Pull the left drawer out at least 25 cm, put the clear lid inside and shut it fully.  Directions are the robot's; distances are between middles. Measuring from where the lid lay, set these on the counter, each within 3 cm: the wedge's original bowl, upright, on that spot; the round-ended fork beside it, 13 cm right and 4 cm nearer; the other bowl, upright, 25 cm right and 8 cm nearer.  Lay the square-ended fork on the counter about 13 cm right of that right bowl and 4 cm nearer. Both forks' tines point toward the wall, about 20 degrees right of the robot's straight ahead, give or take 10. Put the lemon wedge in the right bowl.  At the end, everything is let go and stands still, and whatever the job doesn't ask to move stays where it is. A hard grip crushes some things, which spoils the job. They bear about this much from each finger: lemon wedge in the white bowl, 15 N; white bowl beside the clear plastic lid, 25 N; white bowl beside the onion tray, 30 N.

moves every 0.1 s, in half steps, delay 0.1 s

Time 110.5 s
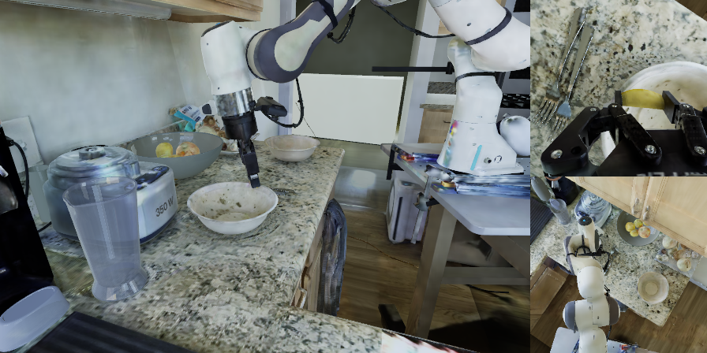C522 R495579441520598503515500401053e584459474

R579478691499522506500
R580478687500522508500
R579480681500522508500
R578482678500520508500
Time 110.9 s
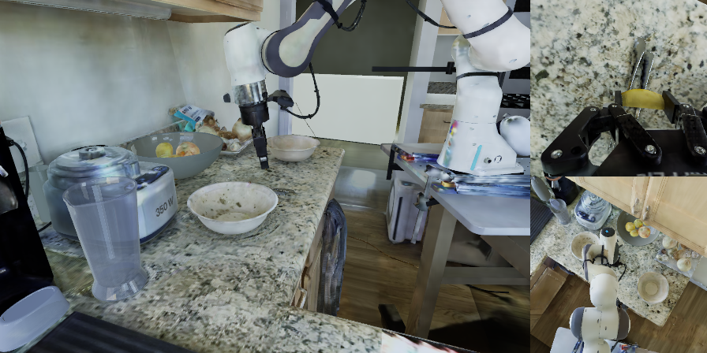C522 R504578473518598500498501400053e591447485

R576482676500520508500
R572484675500520508500
R570484674500520510500
R567484672498520510500
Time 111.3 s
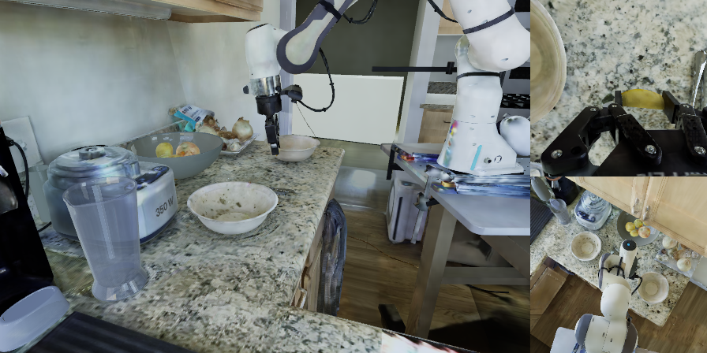C522 R512577497515599499487501401053e597441492

R565486671500520510500
R563486671500520508500
R559488670500520508500
R551526643500516508500
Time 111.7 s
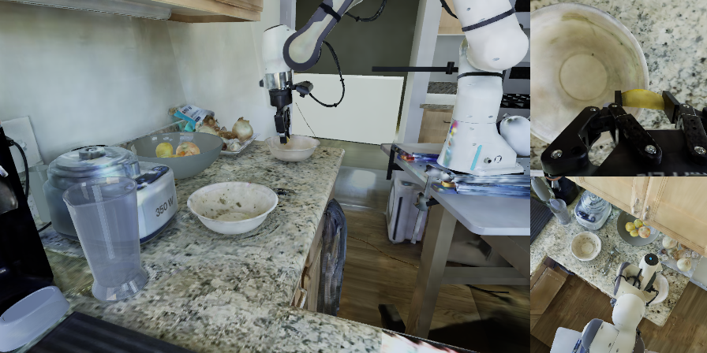C522 R520576525512599498473501404053e602439499

R540564618500512508500
R525592567501506506500
R512610529
R501600506
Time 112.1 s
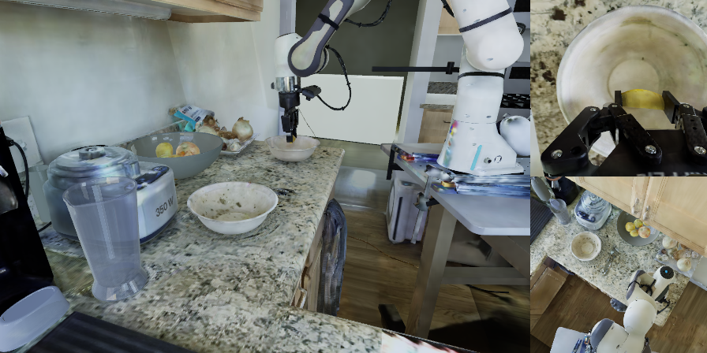C522 R526586540509600497465501406053e601441505

R494582501
R489548502
R485522503500494502500
R483504502500494502500
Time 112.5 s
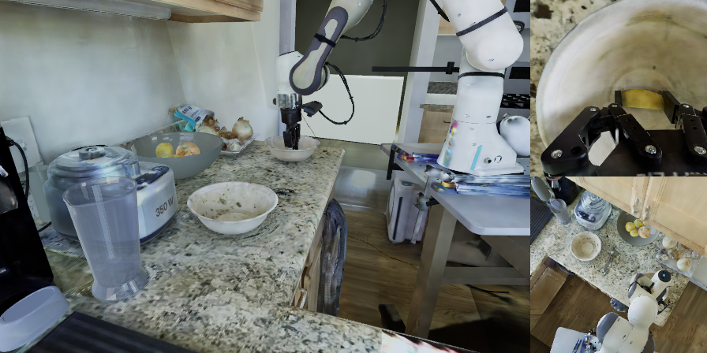C522 R527596540510599497465501406053e596446507

R485498503499494504500
R487498501500494502500
R490500500500494502500
R492500500
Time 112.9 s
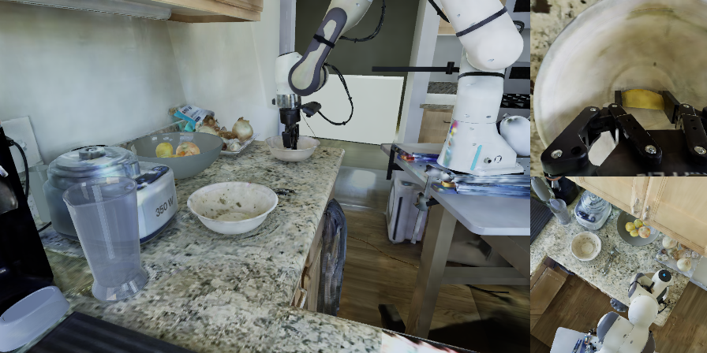C522 R526596540509600497466501406053e595447508

R494502501
hold
R500504502
hold
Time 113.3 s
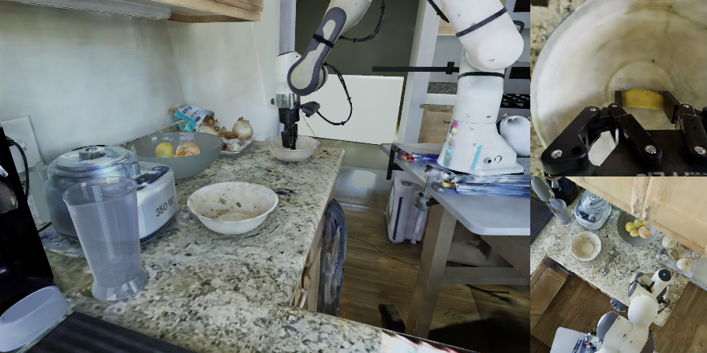C522 R525596539509600497468500405053e595447507

hold
hold
hold
hold
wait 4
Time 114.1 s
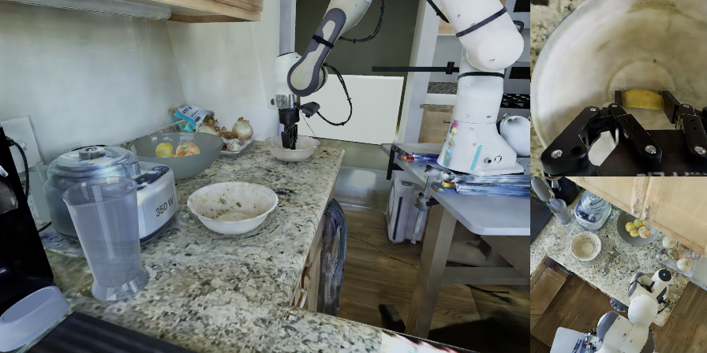C522 R525596540509600497468500405053e595447507

R502498500500500500513
R502498500500500500513
R502498500500500500511
hold
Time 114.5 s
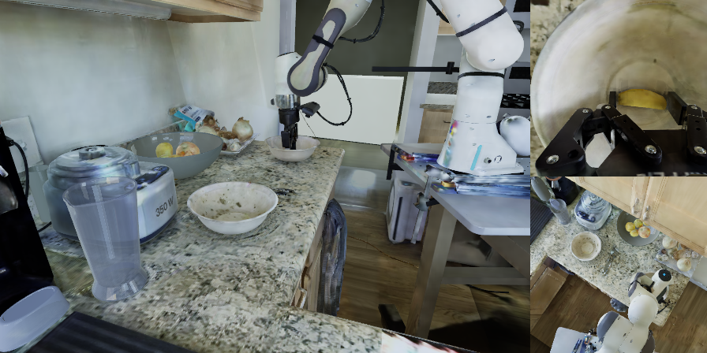C522 R525596540509600497468500405066e595447507

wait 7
R500478498
R502458499
R501410496
R506370491
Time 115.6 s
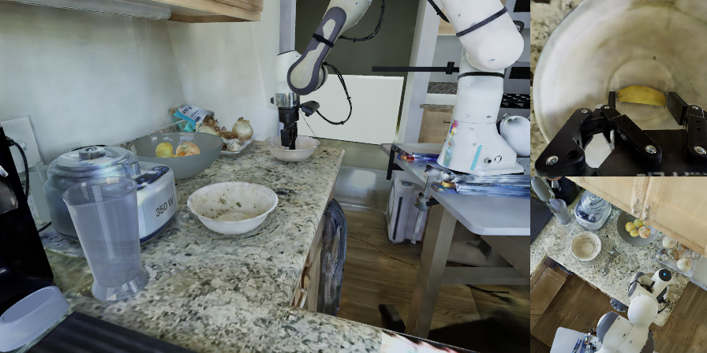C522 R523591540507600498468500405066e598444506

R497370442500500500500
R486386394500500502500
R474430344501502504500
R469468316501504504500
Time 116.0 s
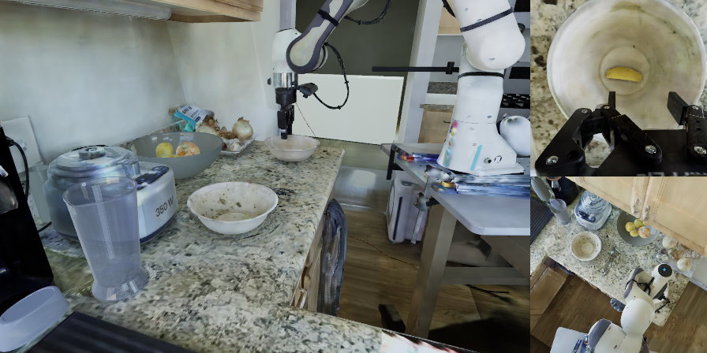C522 R518575531504600498469500405066e603438500

R466496311503504505500
R459508322504504507500
R473550385505504505500
R488586444505504503500
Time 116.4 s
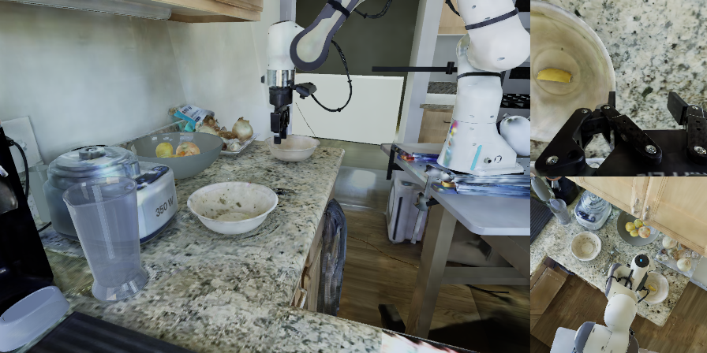C522 R512575502501600498469498405066e602437493

R500602498504504501500
R503604521504504499500
R501574523
R496542516
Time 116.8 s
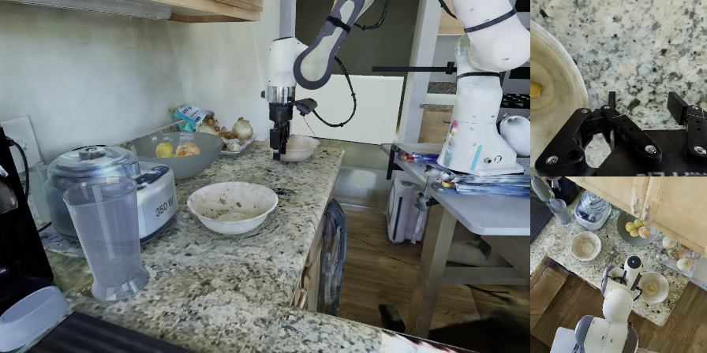C522 R513589500500600499468499405066e597441491

R491516510
R490504508
R490502508
R494504507
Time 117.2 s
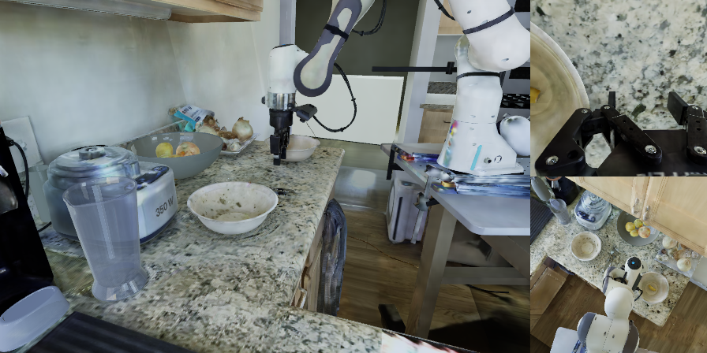C522 R512590501500600500468500405066e595443492

R497506503
R500506500
R501504496
R501502496
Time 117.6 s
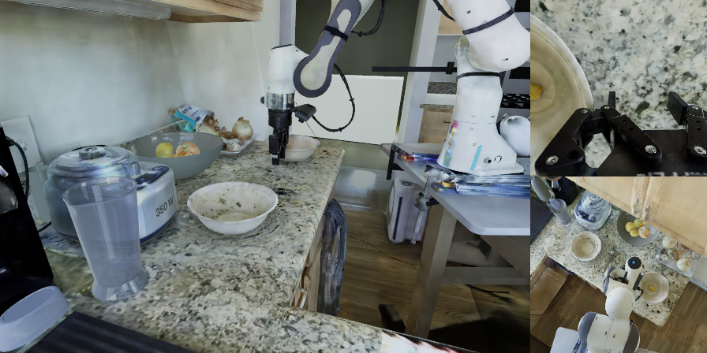C522 R512590502500600500467500405066e595443492

hold
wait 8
R506498512
R511498525
R515498540
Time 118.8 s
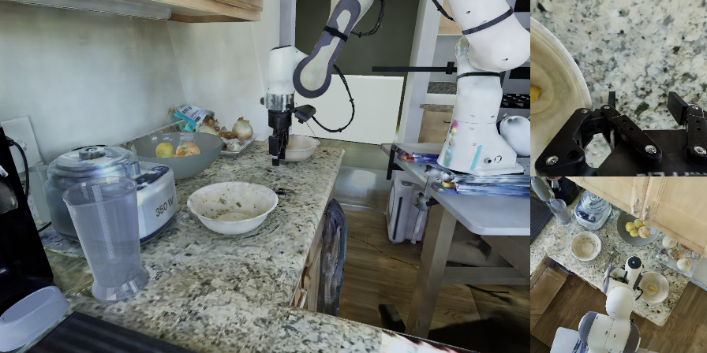C522 R512591503500600500467500406066e595444493

R521498552
R526498557
R530498558
R532498557
